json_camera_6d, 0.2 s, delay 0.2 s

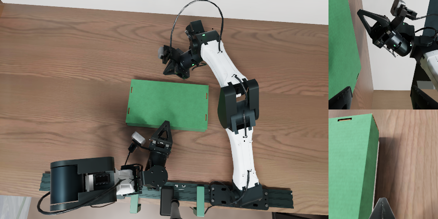R 8 -142 935, -72 33 62, 1 -88 48, 0. L 6 58 797, 25 -89 37, 3 -37 -93, 58. Camera 925, 1 -31 -95
{"right": {"position": [0.008, -0.142, 0.935], "rotation": [-0.697, -0.351, -0.625, 0.012, -0.877, 0.480], "gripper": 0.000}, "left": {"position": [0.006, 0.058, 0.797], "rotation": [-0.967, -0.247, 0.068, 0.030, -0.372, -0.928], "gripper": 0.058}}

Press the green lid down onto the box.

{"right": {"position": [0.006, -0.116, 0.914], "rotation": [-0.703, -0.324, -0.633, 0.033, -0.904, 0.427], "gripper": 0.000}, "left": {"position": [0.006, 0.058, 0.797], "rotation": [-0.966, -0.249, 0.068, 0.030, -0.372, -0.928], "gripper": 0.058}}
